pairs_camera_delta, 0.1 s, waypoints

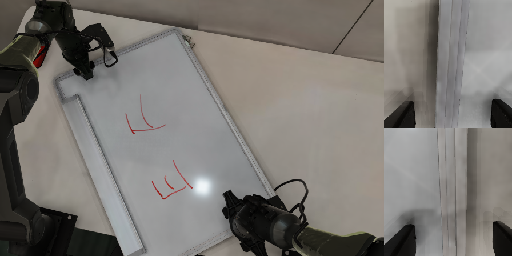R 116 237 870, -1 34 94, 46 84 -29, 55. L -304 -170 1023, 0 38 93, 53 79 -32, 57. Camera 923, 0 -35 -94

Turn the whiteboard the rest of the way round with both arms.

R: position x=+3 y=+4 z=+5 rotation rx=-0.7 ry=+1.2 rz=-0.4 grip=+1 | L: position x=+3 y=+0 z=+10 rotation rx=+1.0 ry=+1.3 rz=+4.2 grip=-1
